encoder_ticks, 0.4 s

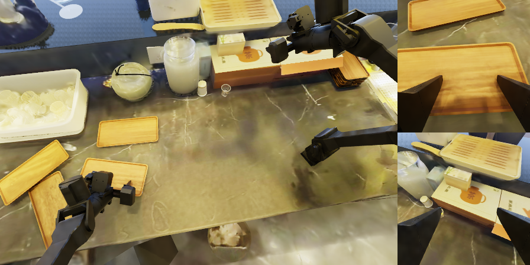R joints 1 69 73 -44 1 -1, 349 -395 283, 75 -1 -66, 1 -100 2, 86. L joints -11 79 25 1 18 24, 288 292 27, 51 -41 -76, -64 -77 -2, 86. Camera 23 105 732, 37 -21 -91, -51 -86 0
2063,2838,2875,1543,2063,2041,86,1927,2952,2338,2057,2252,2319,86

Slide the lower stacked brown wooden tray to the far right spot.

2063,2838,2875,1543,2063,2041,86,1892,2954,2324,2081,2223,2263,86
